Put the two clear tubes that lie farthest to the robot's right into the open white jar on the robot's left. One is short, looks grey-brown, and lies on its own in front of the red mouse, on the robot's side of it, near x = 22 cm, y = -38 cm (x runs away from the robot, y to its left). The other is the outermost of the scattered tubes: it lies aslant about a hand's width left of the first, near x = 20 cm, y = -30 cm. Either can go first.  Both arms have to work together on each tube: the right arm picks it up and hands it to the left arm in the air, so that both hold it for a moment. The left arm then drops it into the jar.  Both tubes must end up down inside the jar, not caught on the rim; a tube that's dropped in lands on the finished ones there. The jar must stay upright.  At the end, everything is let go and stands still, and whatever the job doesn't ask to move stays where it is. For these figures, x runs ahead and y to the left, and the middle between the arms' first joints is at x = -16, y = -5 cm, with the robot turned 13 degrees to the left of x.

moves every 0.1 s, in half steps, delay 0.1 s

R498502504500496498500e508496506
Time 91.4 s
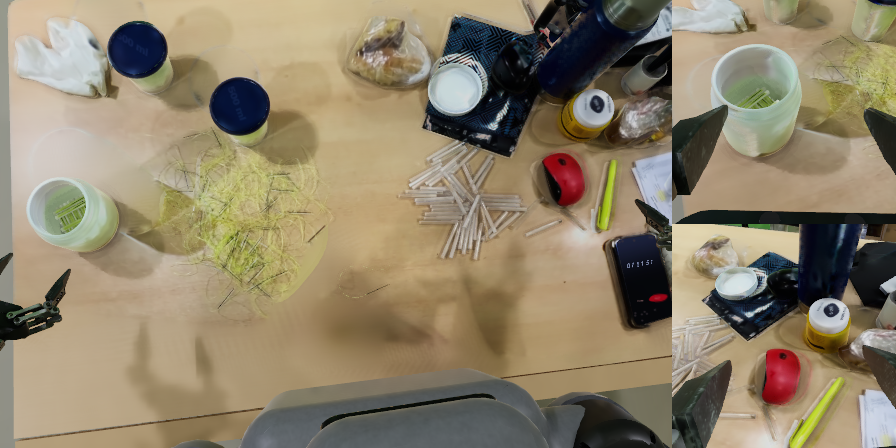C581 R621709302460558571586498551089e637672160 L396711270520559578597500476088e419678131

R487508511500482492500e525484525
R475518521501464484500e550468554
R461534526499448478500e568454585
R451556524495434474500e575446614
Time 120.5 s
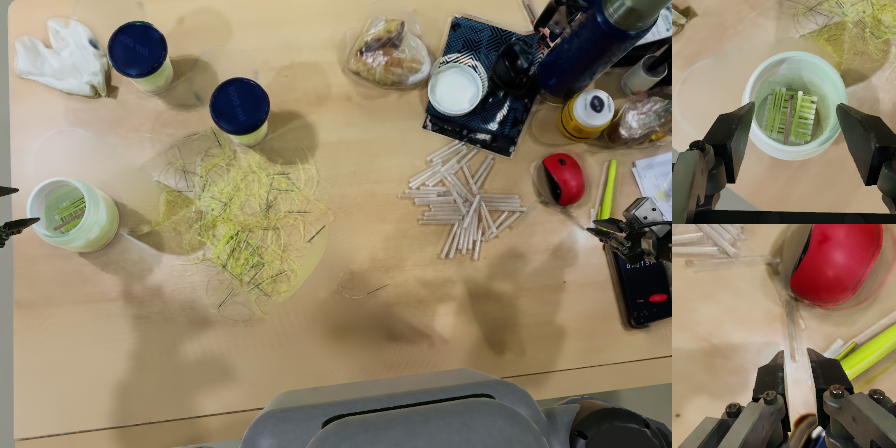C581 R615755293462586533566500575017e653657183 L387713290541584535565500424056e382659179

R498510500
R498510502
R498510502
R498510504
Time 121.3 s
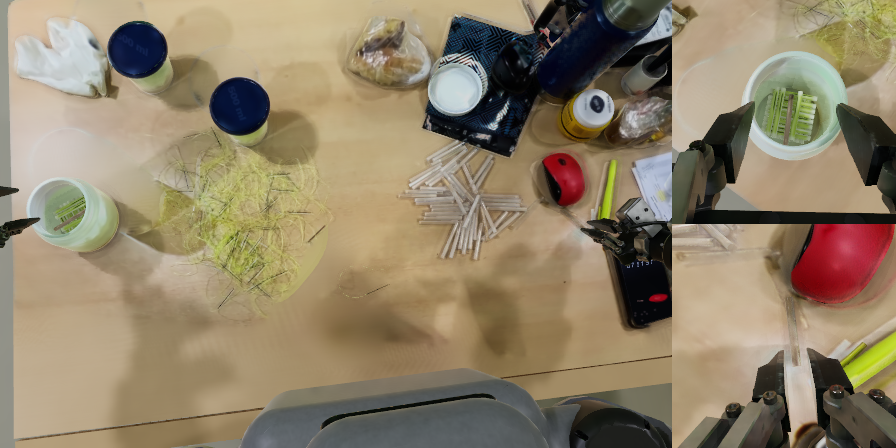C581 R614759294462587533566500575017e654658186 L387713290541584535565500424056e382659179

R498510502
R498510504
R498510504
R498508504
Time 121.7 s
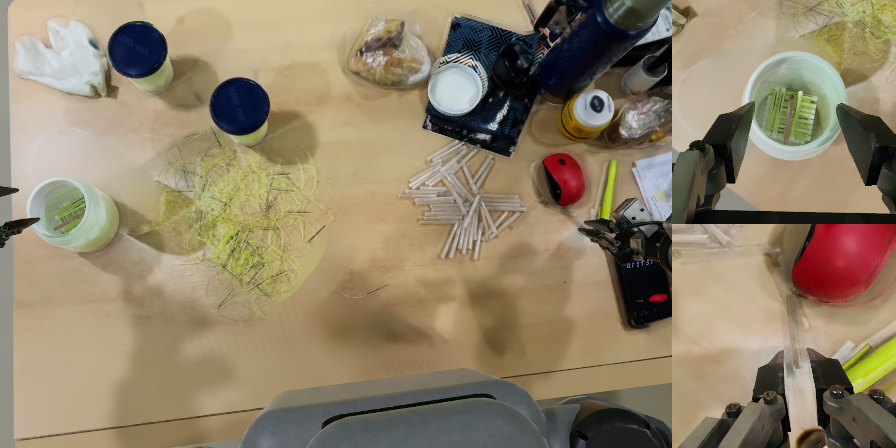C581 R614761294462587533566500575017e654658187 L387713290541584535565500424056e382659179

R498504502
hold
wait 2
R500502500500500500492
R500504500500500500492
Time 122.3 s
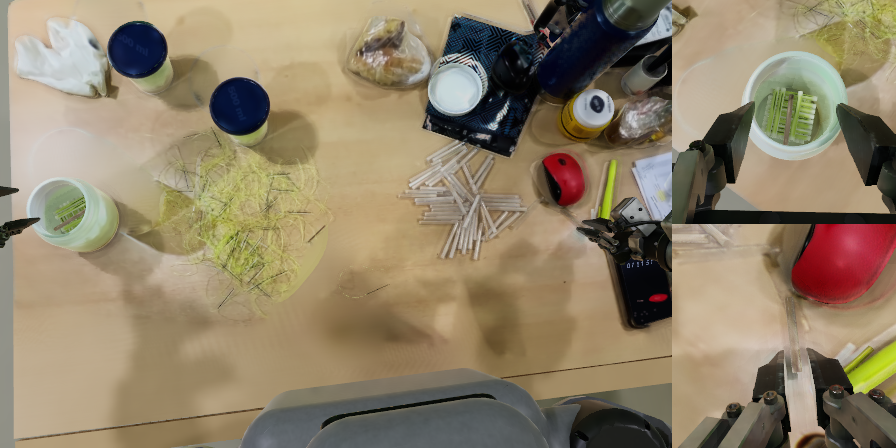C581 R614762295462586533566500575015e654658187 L387714290541584535565500424056e382659179

R500504500500500500485
R500502500500500500489
R500500500500500500495
R500500500500500500495
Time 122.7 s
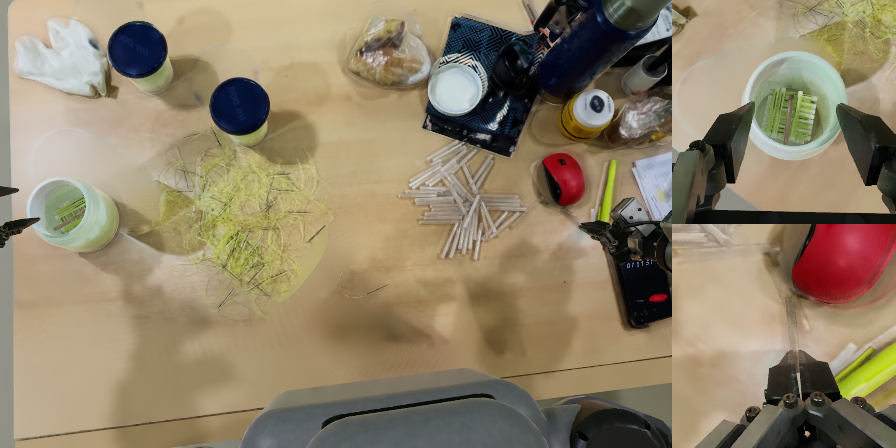C581 R614762295462586533566500575005e654658187 L387714290541584535565500424056e382659179

R500500500500500500495
R496494496
R494488492
R494478492
R496472494
R498468498
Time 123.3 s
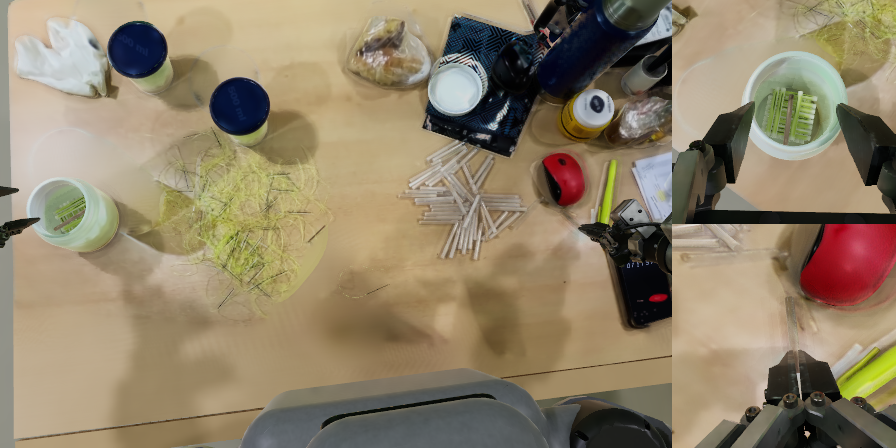C581 R612759293462586533566501575005e653658185 L387714290541584535565500424056e382659179

R500476498
R500476500
R500474498
R500468500
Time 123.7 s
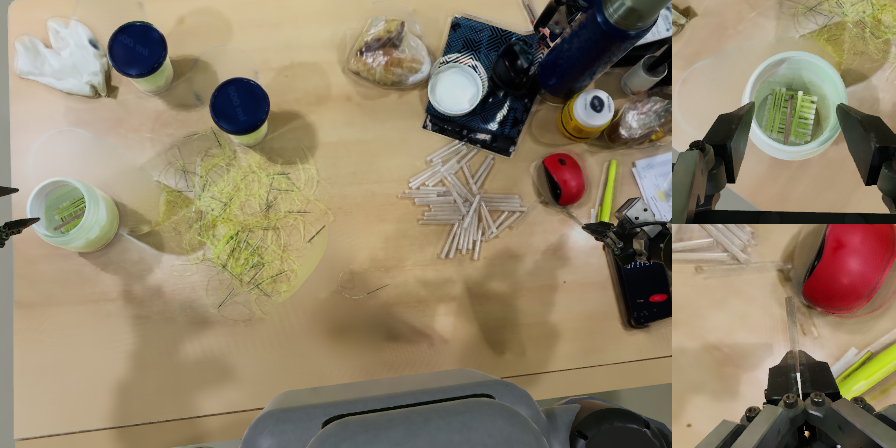C581 R612754293462586533566501575005e653657183 L387714290541584535565500424056e382659179

R502474498e496486492
R500486500e498486496
R502496498
hold
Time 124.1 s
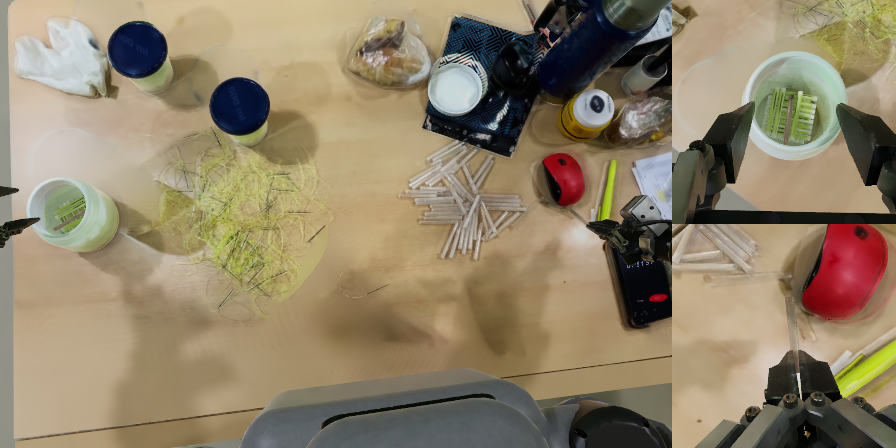C581 R612751293462586533566500575005e652656183 L387713290541584535565500424056e382659179

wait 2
R490496506502498500495e502500506
R463488524504492504495e511500527
R422476548508482508495e523502561
R381462567512472511495e530504591
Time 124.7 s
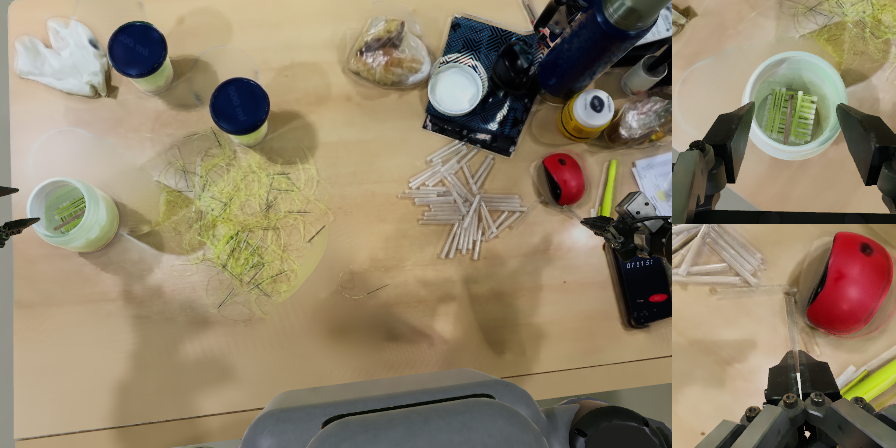C581 R607749296459585533564500577005e654656187 L387713290541584535565500424056e382659179

R343452571513464515495e531506618
R311440567513460519495e526506639
R289432552513456521495e517504655
R276426530513454523495e503504662
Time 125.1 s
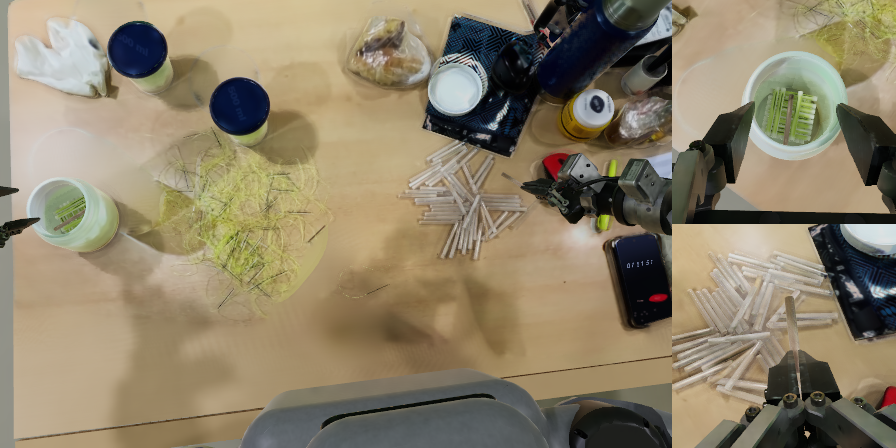C581 R575739309442577528544500590005e658657209 L387713290541584535565500424056e382659179

R276424504509454524495e489502662
R283426476505454522495e475500657
R300432457503458520495e463500646
R326436446503462518495e458496626
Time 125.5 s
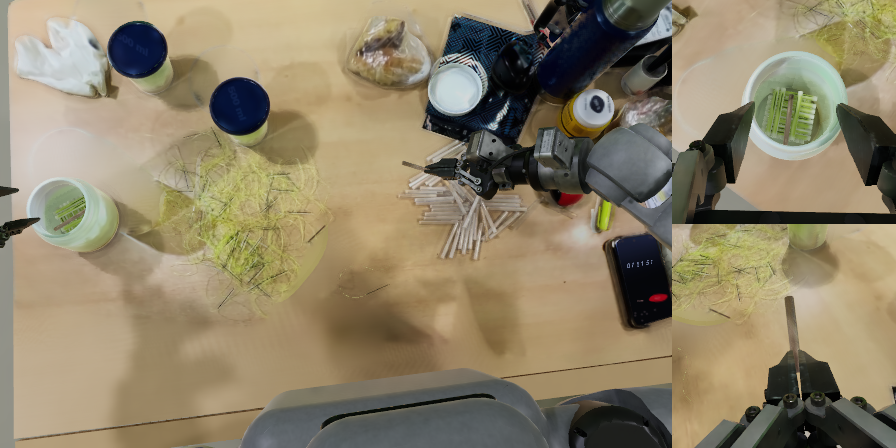C581 R527723308423563509512500599005e655657242 L387713290541584535565500424056e382659179

R359446441501468516495e457496602
R396458451501476512495e464496576
R437474467502486506495e476498545
R475488487e489498520
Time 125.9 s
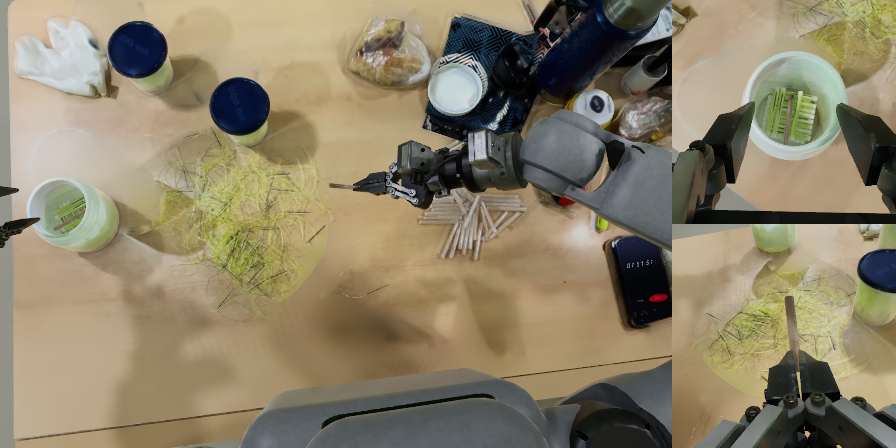C581 R506714298417556496495500600005e649657258 L387713290541584535565500424056e382659179

R494496498
hold
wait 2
L527502517504508498500e497500512
L605504561510524494500e490498544
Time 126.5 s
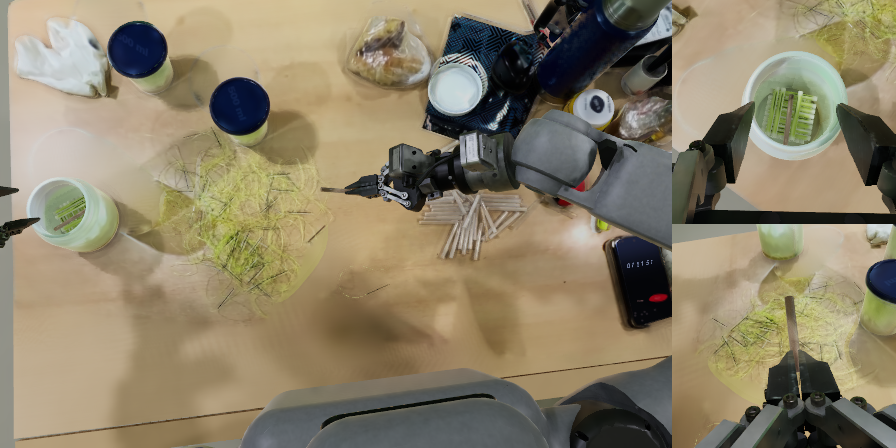C581 R505714297417556495494500600005e648656260 L388714291542584535564501423056e381659183

L718508602517544489500e482496589
L820510601519560481500e482496625
L718512546509540486500e492498584
L742510507505542480500e498502590
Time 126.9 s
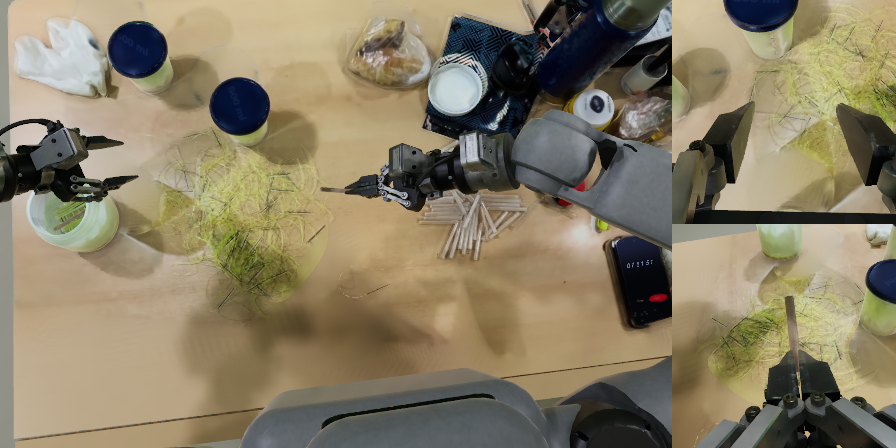C581 R505714298417556496494500600005e648656260 L429714308558575530541505409056e380658196

L807496490508546466500e505504616
L744500469503540476500e506504592
L695498439497530480500e511506573
L697486435497526476500e514506579
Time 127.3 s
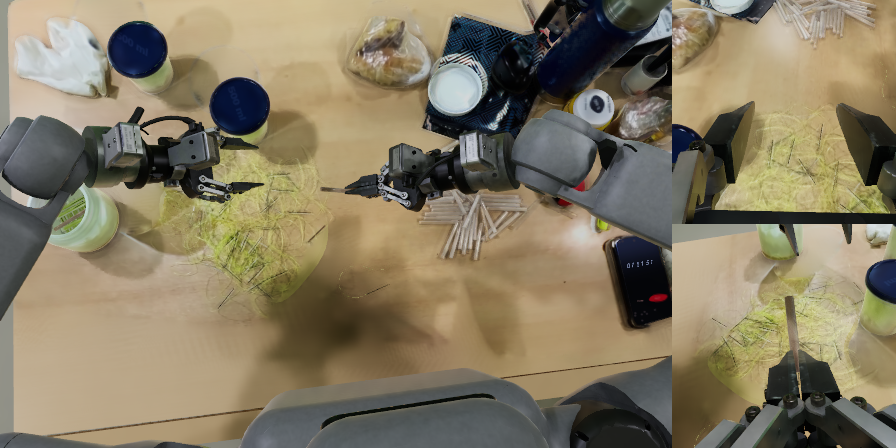C581 R505714298417556496494500600005e648656260 L476713307576563517518504402056e380659214

L678490420495530480500e515506573
L568498461496512492500e507504528
L514500491
hold
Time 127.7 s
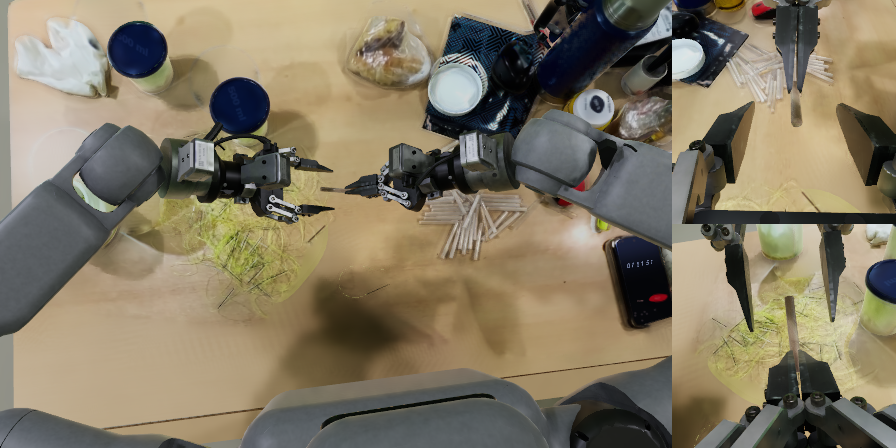C581 R505714298417556496494500600005e648656260 L501711297584555505505501400056e382660224

hold
hold
L504500500498500500460
L504498502500500500460
L504498502500500500460
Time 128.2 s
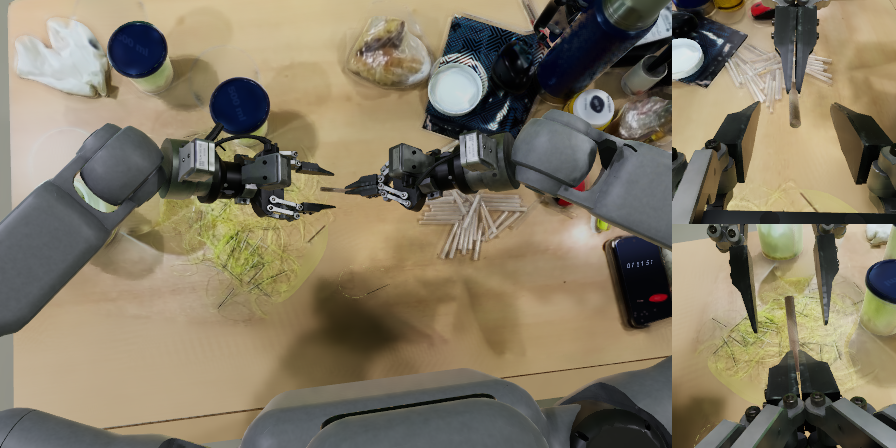C581 R505714298417556496494500600005e648656260 L502711297584555505505500400029e382660224

L502500502500500500471
L502500500500500500484
L500500500500500500495
L500500500500500500495
